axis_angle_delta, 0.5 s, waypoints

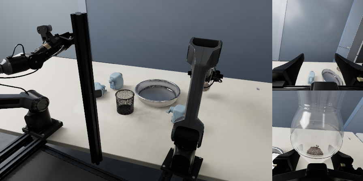R 521 -316 126, 90 4 -43, 5 -100 1, 85. L 236 240 365, 93 -25 25, -32 -91 26, 100. Camera -594 -331 649, 82 28 -50, 33 -94 0

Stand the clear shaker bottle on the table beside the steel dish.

right position: -0.1 -0.4 -3.9; rotation: 0.51 0.26 -0.82 0.9; gripper: 4.4
